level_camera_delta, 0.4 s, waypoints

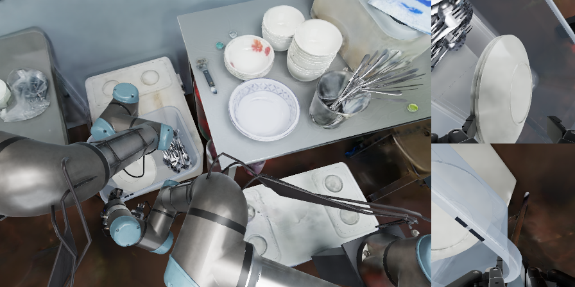R -396 1027 206, -50 75 43, -34 29 -89, 26. L -341 996 388, -24 94 -26, -37 -33 -87, 88. Camera 756, 0 92 39, 100 0 0

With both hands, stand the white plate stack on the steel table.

R503502503500501499475 L490475465502500501499
